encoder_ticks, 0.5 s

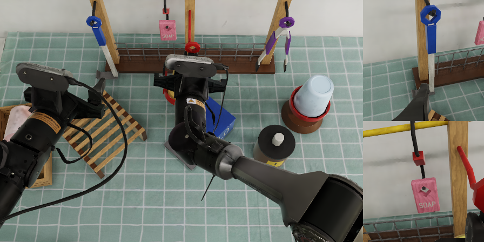R joints 52 112 -79 83 -50 -56, 442 0 199, 97 0 -26, -3 -99 -13, 13. L joints -16 64 -47 15 11 -17, 356 204 252, 88 -22 -43, -24 -97 0, 74. Camera -4 -1 862, 41 2 -91, 2 -100 -2
2645,3323,1153,2991,1478,1410,13,1865,2781,1514,2222,2178,1851,74

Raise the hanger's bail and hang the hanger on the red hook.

2643,3324,1144,2971,1493,1446,0,1865,2781,1514,2222,2178,1851,74
